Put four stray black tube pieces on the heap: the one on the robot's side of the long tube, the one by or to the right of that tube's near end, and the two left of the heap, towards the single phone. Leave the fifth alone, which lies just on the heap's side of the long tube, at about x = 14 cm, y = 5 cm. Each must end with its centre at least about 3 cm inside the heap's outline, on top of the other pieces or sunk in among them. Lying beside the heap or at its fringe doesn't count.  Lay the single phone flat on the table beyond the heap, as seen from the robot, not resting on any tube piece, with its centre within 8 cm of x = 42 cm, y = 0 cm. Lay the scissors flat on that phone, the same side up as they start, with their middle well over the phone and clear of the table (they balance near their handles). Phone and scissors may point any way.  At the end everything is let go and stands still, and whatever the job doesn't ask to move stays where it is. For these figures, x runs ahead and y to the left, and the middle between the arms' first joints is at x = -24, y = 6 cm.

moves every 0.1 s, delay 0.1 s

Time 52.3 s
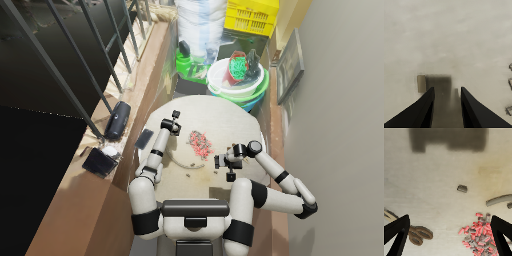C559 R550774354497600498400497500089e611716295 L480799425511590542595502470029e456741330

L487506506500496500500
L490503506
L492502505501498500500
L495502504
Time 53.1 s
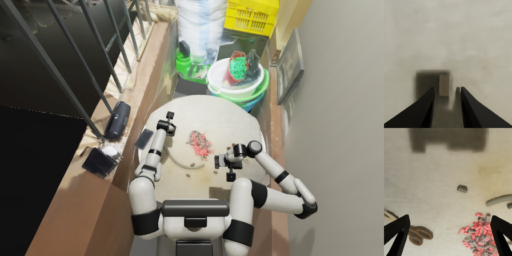C559 R550774354497600498400497500089e611716295 L471805427507591542597503478029e456740331

L497500503
L498500502
hold
hold
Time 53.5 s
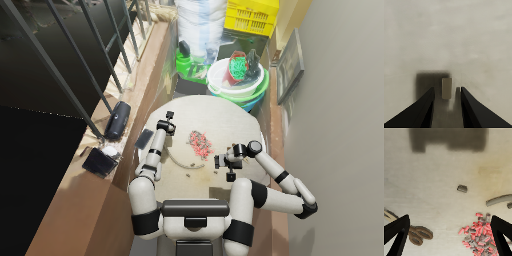C559 R550774354497600498400497500089e611716295 L471805428507590543598503478029e456739331

hold
hold
hold
hold
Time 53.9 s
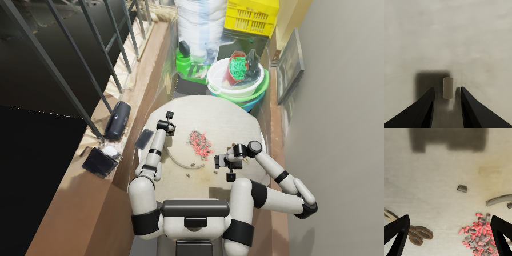C559 R550774354497600498400497500089e611716295 L470805428506590542598503479029e456739331

hold
hold
L500503501500501500500
L500507501500503500500
L500508501500503500500
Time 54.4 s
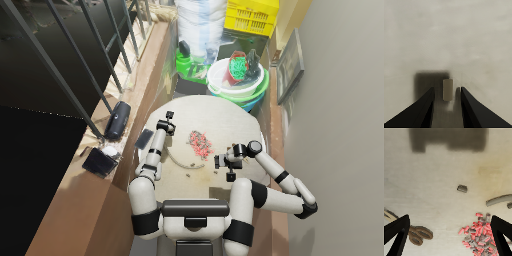C559 R550774354497600498400497500089e611716295 L470806429507590543597503478029e456739332

L499507500500503500500
L499506500
L500504500500502501500
L498504499
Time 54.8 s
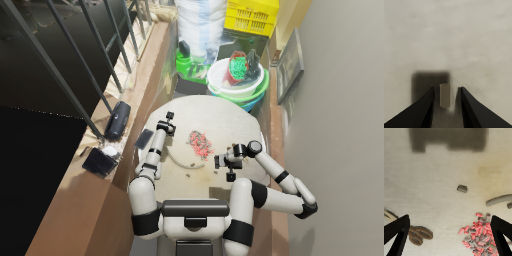C559 R550774354497600498400497500089e611716295 L471808429510590543597501475029e456738332

L499504499
L499506499
L499505499
L499503499
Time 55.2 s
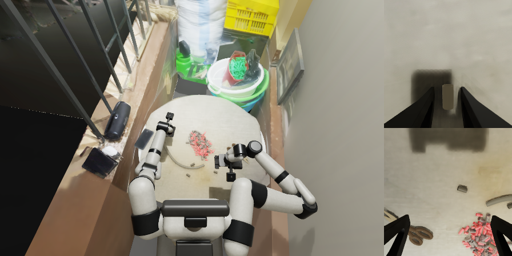C559 R550774354497600498400497500089e611716295 L470810429509590543597502474029e456738332

L500502499
L500502498
L500502498499500500495
L500501499499500500495
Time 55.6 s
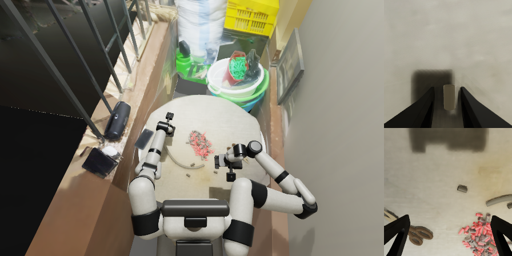C559 R550774354497600498400497500089e611716295 L470810430509590543597502474028e456737333

L500502498499500500494
L499502498500500501494
L499501499500500501494
L500502498499500500494
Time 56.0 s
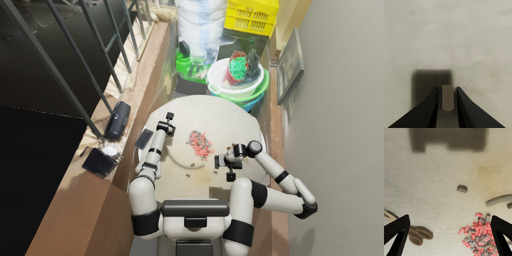C559 R550774354497600498400497500089e611716295 L471810429509590542597502474019e457737333

L499501499500500500494
L498501499500500501494
L500500500500500500495
L500501499500500500495
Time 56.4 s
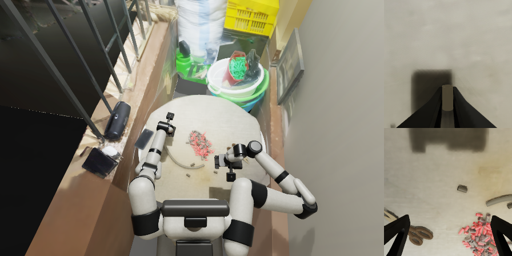C559 R550774354497600498400497500089e611716295 L471810429510590543597502474012e457737333

L500500500500500500495
L500501499500500500495
L500500500500500500507
hold
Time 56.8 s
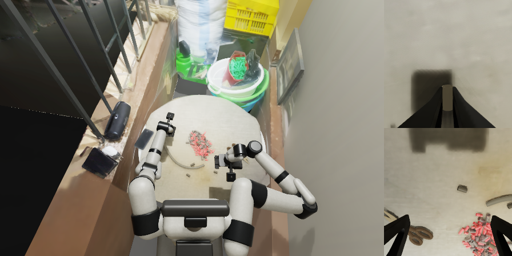C559 R550774354497600498400497500089e611716295 L471810429510590543596502474011e457737333

hold
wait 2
L500488500
L500476500
L509470498
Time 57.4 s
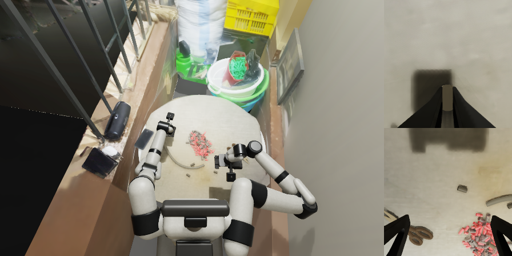C559 R550774354497600498400497500089e611716295 L471809429510590542596502474011e456738332

L519471496502501500500
L531485490
L535497487500501498500
L539501486
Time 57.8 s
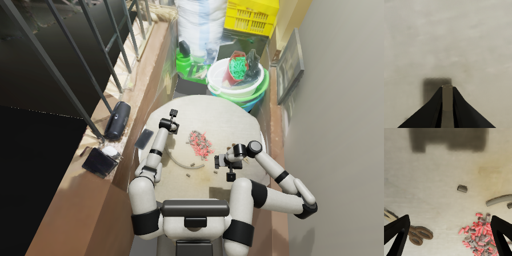C559 R550774354497600498400497500089e611716295 L476798428509589544596504473011e456741330

L530498491
L529496494501501498500
L531497492502501499500
L540499488
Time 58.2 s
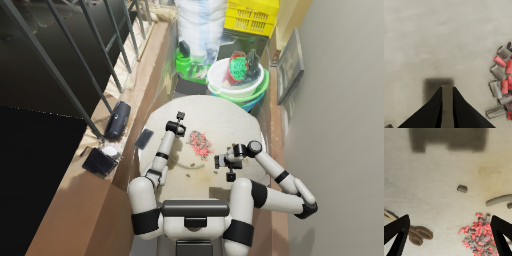C559 R550774354497600498400497500089e611716295 L489799423510589544596503473011e462745327

L529498491
L527497493501501498500e523508492
L529497493e526509490
L540500488500501496500
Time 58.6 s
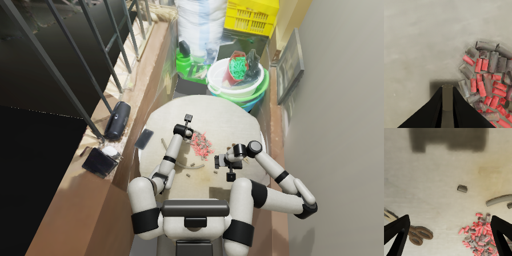C559 R550774354497600498400497500089e611716295 L500799419511588545596503471011e469749324

L530498492
L517503496
L511508498
L513511497501501500500e514504493
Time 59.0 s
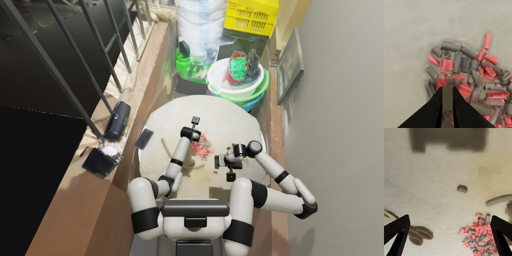C559 R550774354497600498400497500089e611716295 L511800416514588545596500470011e476750322

L510509498e514504493
L513505498
L510502500
L507502501
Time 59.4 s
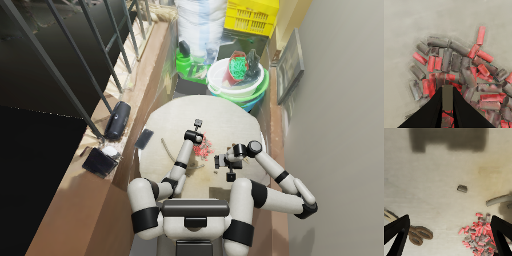C559 R550774354497600498400497500089e611716295 L514804415513588545595501470011e480752320

L505503500
L505502500
L505502501e509501496
L506502501e510501495
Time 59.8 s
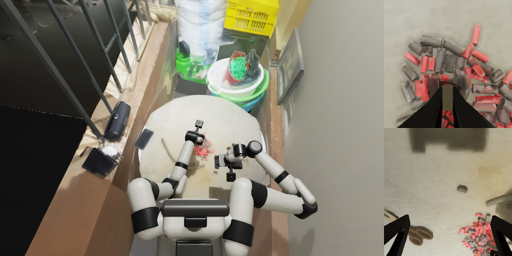C559 R550774354497600498400497500089e611716295 L515806414513588546595501470011e481752319

L508501500
L503500501501500498515
L501499502501500498515
L501500501500500499510
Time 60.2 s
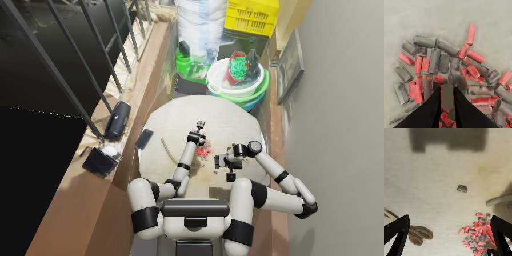C559 R550774354497600498400497500089e611716295 L517807414514588546595501469019e483752318

L501498502
L500498502
L500498502
hold
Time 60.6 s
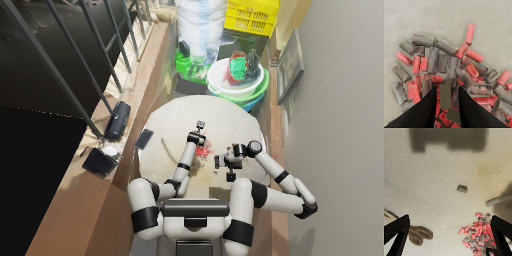C559 R550774354497600498400497500089e611716295 L517807414514588546595501469024e483752318

hold
L499498501
L500499501
hold
L500492501
L500484501
L488480503501499500500
L477480504502498500500
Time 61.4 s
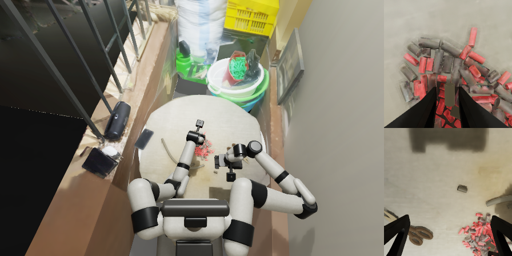C559 R550774354497600498400497500089e611716295 L516805414514588546595501470024e483752318

L479489502
L476501500499499500540
L469505501499498500540
L458503504500497501540
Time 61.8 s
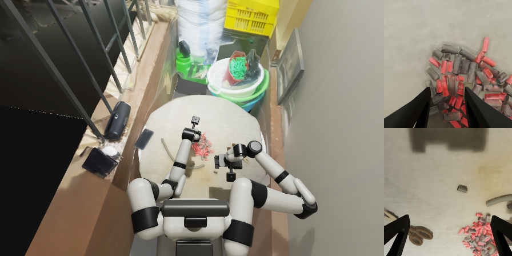C559 R550774354497600498400497500089e611716295 L510798417514586549596500472037e480753318

L472502502500499501530
L473502502500499501519
L469502503500498500508
L459502505501497500500
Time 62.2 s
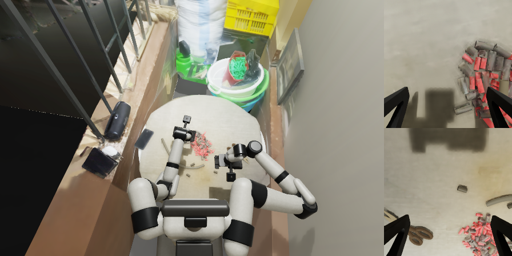C559 R550774354497600498400497500089e611716295 L498798418512586550597501474085e474754318

L471503502
L474502503501499501500
L470500505501499500500
L460499507501497500500
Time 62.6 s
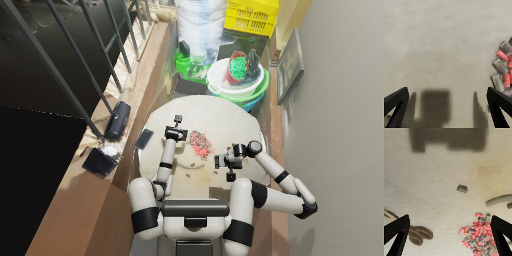C559 R550774354497600498400497500089e611716295 L483799420510585552598502478086e467755318

L470500504
L475501503501499500500
L471500505502499500500
L460500506502498501500
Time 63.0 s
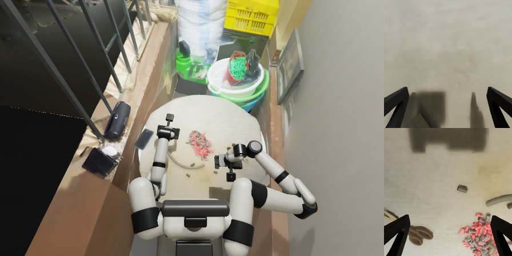C559 R550774354497600498400497500089e611716295 L471798423509584553598502481086e461754318

L470501504
L474503503500499500500
L470505504500498500500
L460506504500497501500
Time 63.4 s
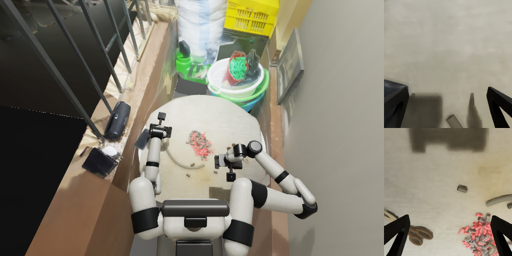C559 R550774354497600498400497500089e611716295 L459798425507583555599503483086e455753318

L471505503
L479507502
L482508502
L479509501
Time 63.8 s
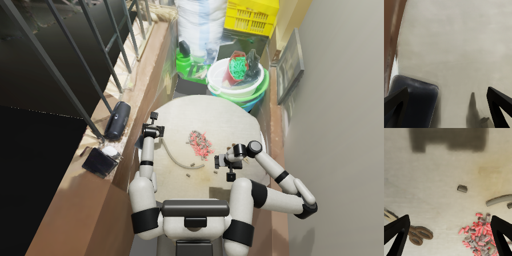C559 R550774354497600498400497500089e611716295 L448800427506583556599503485086e451751319

L482507500
L488505500
L490504500
L491505500
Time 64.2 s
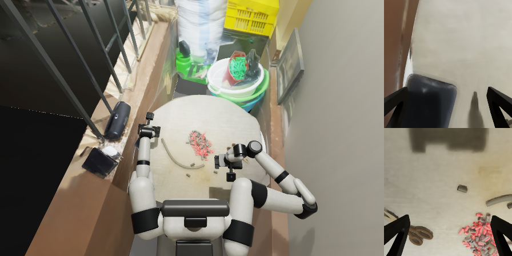C559 R550774354497600498400497500089e611716295 L443802427505583556599504485086e449750319

L492505499
L493504499
L493505499
L493505499
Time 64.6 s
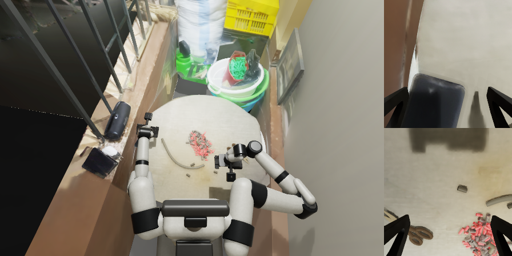C559 R550774354497600498400497500089e611716295 L440803428505583556599504485086e448750320

L493504499
L494503499
L496502499
L498502499
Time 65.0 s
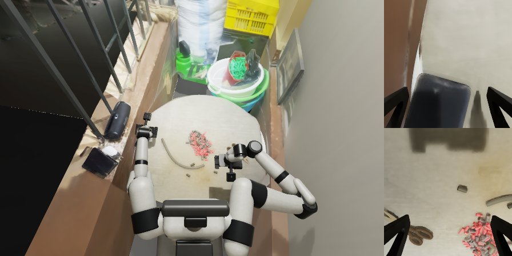C559 R550774354497600498400497500089e611716295 L439804428505583556599504485086e447749320

L498502499
L498502499
L498501499
hold
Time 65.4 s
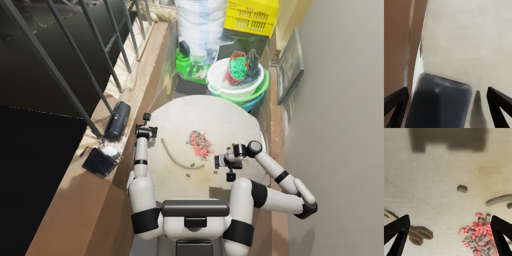C559 R550774354497600498400497500089e611716295 L438804428505583556599504485086e447749320

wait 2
L499502500
L497504500
L497504501
L498502501
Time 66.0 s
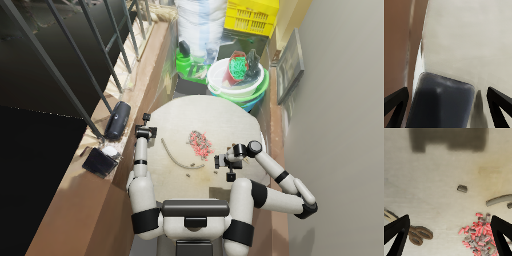C559 R550774354497600498400497500089e611716295 L438805428506583555599503485086e447749320

L499502501
L499503501
L499505500
L500505500
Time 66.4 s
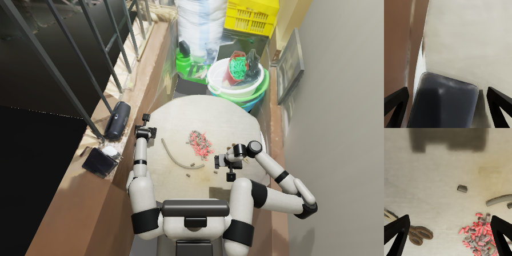C559 R550774354497600498400497500089e611716295 L437806428506583555599503485086e446749320

L501505501
L501505501
L500504500
L501503501
